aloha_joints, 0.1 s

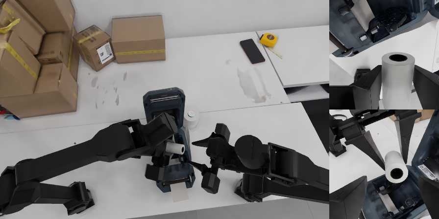R joints 18 33 45 -40 4 1, 88 -89 259, 35 80 -49, 92 -39 1, 55. L joints -6 81 76 -53 0 -143, 119 -28 222, 17 -51 -84, 92 -21 32, 27. Camera -81 3 851, 48 -2 -88, -6 -100 -1
[-0.103, 1.410, 1.326, -0.920, 0.006, -2.497, 0.31, 0.321, 0.580, 0.778, -0.704, 0.062, 0.023, 0.63]

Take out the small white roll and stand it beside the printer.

[-0.103, 1.410, 1.326, -0.920, 0.006, -2.497, 0.16, 0.301, 0.586, 0.758, -0.673, 0.047, 0.017, 0.58]
